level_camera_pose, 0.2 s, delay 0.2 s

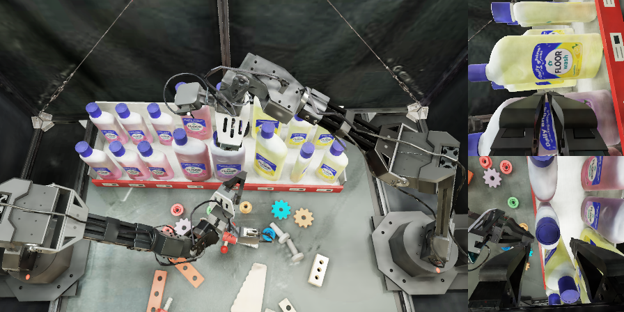R -23 628 357, -20 98 3, 10 -1 100, 52. L 12 741 310, 57 14 81, -10 99 -10, 0. Camera 875, -1 90 44, 100 2 0
R494657339480598503510499600052 L503685327557514581490599490000

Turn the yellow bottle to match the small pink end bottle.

R503650340476597509530499595054 L510685326557514581491599489000
